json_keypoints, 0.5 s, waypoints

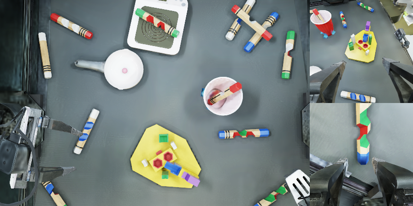R -172 -340 40, -2 1 -100, 82 58 -1, 39. L -52 198 258, -16 -83 -53, -98 19 -1, 62. Camera 7 -5 863, 7 6 -100, 0 -100 -6
{"right": {"points": [-169.7, -341.8, 160.3, -196.0, -357.3, 40.5, -148.1, -323.4, 40.0]}, "left": {"points": [-33.5, 298.5, 321.9, -92.7, 206.2, 258.2, -11.8, 190.7, 258.7]}}

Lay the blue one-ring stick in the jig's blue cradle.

{"right": {"points": [-166.0, -344.7, 137.2, -190.5, -360.8, 17.3, -143.2, -327.4, 17.1]}, "left": {"points": [-33.5, 298.5, 322.0, -92.6, 206.2, 258.1, -11.7, 190.7, 258.6]}}
